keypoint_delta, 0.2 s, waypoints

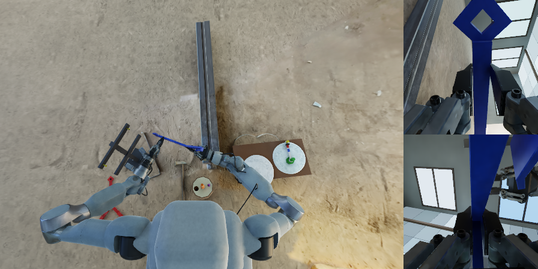R -97 1117 356, -94 -9 34, -34 0 -94, 9. L -234 1101 398, 47 2 88, 9 -100 -3, 18. Camera 1516, -1 93 36, 100 1 0

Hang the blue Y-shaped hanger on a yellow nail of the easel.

R500500499511499534487499466 L500500500498517501501482500
